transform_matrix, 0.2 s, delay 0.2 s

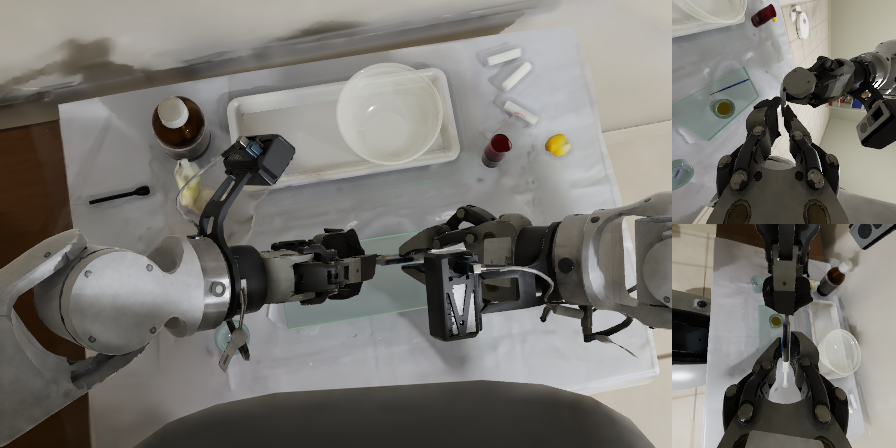R 335 -68 130, 12 83 -54, 96 5 29, 11. L 327 -22 149, 17 -83 -53, -21 -56 80, 3. Camera 184 5 997, 21 -1 -98, -3 -100 0
right matrix: -0.270 0.956 0.117 0.335 0.549 0.053 0.834 -0.068 0.791 0.290 -0.539 0.130; gripper: 0.011
left matrix: 0.963 -0.211 0.169 0.327 0.023 -0.557 -0.830 -0.022 0.269 0.803 -0.532 0.149; gripper: 0.003

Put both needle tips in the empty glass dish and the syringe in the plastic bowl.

right matrix: -0.274 0.954 0.118 0.337 0.553 0.056 0.831 -0.067 0.787 0.293 -0.543 0.130; gripper: 0.000
left matrix: 0.962 -0.214 0.172 0.324 0.024 -0.560 -0.828 -0.004 0.274 0.800 -0.533 0.160; gripper: 0.000
